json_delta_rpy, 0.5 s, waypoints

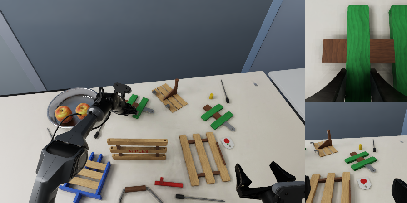R 196 -309 192, 98 1 -17, -1 -100 -8, 100. L 589 72 14, 50 -27 -83, -47 -88 0, 28. Camera 0 7 746, 65 -7 -76, -10 -99 0

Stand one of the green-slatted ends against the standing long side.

{"right": {"position": {"x": 3.6, "y": 6.5, "z": 9.8}, "rotation": {"roll": 0.4, "pitch": 0.3, "yaw": 1.7}}, "left": {"position": {"x": -30.8, "y": -18.8, "z": 108.1}, "rotation": {"roll": -23.6, "pitch": -3.4, "yaw": 25.6}, "grip": 0.16}}
